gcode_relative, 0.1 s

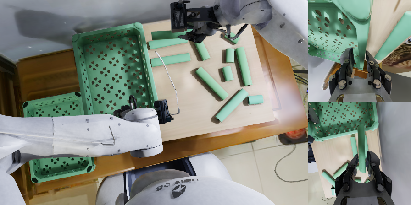R 503 -115 373, 11 61 -79, 99 -17 1, 20. L 302 102 272, 26 23 -94, -96 1 -26, 33. Camera 201 27 1153, 15 -3 -99, -20 -98 0

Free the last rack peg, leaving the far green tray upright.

T1 G91 G1 X2.7 Y25.1 Z-3.5 A-0.2 B-0.2 C1.2 S0.0
T2 G91 G1 X1.0 Y-0.5 Z2.4 A0.1 B-0.3 C-0.1 S41.6
